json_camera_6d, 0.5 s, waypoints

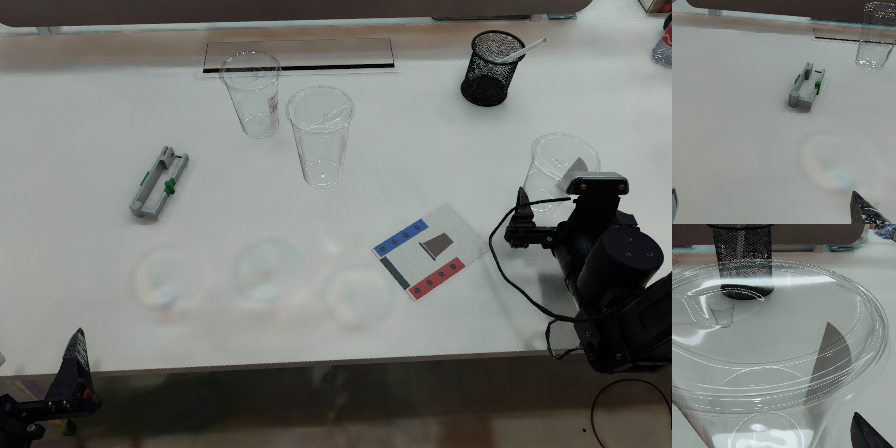R 317 -42 679, 1 -73 68, 100 1 0, 87. L -315 126 490, -7 -69 72, 100 -10 1, 88. Camera 604, 0 -54 -84
{"right": {"position": [0.317, -0.042, 0.679], "rotation": [0.007, -0.682, -0.731, 1.000, 0.011, -0.001], "gripper": 0.087}, "left": {"position": [-0.315, 0.126, 0.490], "rotation": [-0.068, -0.720, -0.691, 0.995, -0.100, 0.006], "gripper": 0.088}}

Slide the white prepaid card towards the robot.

{"right": {"position": [0.307, -0.005, 0.641], "rotation": [-0.023, -0.707, -0.707, 1.000, -0.023, -0.009], "gripper": 0.088}, "left": {"position": [-0.315, 0.126, 0.490], "rotation": [-0.067, -0.720, -0.691, 0.995, -0.099, 0.007], "gripper": 0.088}}
